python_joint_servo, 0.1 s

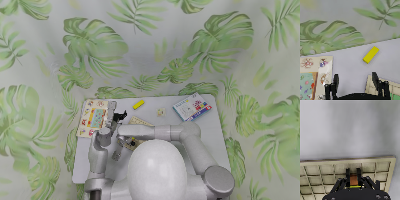R joints 62 -11 -96 -69 -21 23 78, 296 153 18, 0 0 -100, 50 87 0, 14. L joints 6 20 4 -125 -31 61 11, 463 202 174, 79 -16 -59, -18 -98 3, 71. Camera 6 23 1216, 45 -2 -89, -6 -100 -1
right.servo_j([1.074, -0.187, -1.684, -1.204, -0.367, 0.407, 1.365])
right.gripper.move(0.014)
left.servo_j([0.101, 0.344, 0.069, -2.178, -0.539, 1.061, 0.193])
left.gripper.move(0.071)

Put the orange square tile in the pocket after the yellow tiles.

right.servo_j([1.077, -0.189, -1.678, -1.204, -0.369, 0.409, 1.367])
right.gripper.move(0.013)
